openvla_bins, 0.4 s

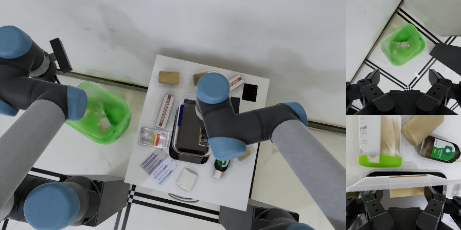R 106 42 963, 5 36 93, -15 92 -35, 71. L -359 -106 956, 0 20 98, 40 90 -18, 85. Camera 1003, 0 -19 -98

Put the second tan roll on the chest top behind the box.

127 139 129 128 129 129 254 128 128 128 128 128 128 254
